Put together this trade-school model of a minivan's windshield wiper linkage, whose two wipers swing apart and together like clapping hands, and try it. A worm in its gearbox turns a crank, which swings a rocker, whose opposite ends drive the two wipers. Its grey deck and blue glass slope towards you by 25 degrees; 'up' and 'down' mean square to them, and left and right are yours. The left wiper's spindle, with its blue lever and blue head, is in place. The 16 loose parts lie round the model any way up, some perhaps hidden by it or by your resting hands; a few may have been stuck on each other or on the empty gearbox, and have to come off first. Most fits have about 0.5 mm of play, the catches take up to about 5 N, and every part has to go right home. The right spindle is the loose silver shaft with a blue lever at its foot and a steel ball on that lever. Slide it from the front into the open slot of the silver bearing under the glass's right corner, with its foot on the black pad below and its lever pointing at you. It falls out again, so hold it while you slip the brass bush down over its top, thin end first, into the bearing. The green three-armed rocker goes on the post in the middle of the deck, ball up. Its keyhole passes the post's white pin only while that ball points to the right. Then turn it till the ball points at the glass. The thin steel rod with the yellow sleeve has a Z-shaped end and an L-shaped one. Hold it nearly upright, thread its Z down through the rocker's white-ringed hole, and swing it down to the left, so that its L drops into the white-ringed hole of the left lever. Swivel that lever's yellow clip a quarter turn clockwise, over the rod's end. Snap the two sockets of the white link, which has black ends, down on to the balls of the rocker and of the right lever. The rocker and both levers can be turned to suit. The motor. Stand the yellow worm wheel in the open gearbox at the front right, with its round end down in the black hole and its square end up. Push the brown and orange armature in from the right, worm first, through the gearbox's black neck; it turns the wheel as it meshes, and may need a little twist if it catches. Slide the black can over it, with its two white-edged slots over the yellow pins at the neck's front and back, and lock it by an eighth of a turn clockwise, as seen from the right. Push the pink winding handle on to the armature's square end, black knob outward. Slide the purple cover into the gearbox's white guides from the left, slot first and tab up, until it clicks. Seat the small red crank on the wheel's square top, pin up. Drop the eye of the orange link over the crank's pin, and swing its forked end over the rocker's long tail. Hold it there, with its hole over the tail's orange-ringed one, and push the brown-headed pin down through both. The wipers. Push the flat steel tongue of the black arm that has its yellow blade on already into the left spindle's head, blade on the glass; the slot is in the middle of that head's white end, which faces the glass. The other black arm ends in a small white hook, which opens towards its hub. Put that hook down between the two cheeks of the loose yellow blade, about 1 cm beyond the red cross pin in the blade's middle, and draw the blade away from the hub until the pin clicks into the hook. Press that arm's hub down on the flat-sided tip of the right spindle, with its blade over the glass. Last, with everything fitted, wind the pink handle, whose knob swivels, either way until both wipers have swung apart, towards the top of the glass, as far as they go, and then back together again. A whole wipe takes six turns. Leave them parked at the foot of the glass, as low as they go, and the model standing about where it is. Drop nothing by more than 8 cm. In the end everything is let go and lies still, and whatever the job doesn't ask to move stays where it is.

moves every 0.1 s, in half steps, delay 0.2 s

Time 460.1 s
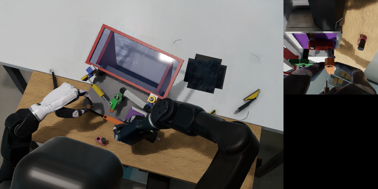C566 R484797357452564560456542420013e556725320 L459783367576565491545458579012e395814311

hold
R500502500
R500504500
R501504502
R501506502
R501506502
R500506500
R500508500
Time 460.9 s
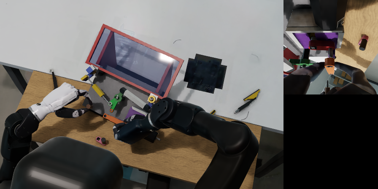C566 R484797358452563561456542421013e555726321 L459783367576565491545458579012e395814311

R500508500
R502506499
R504506499
R503506497
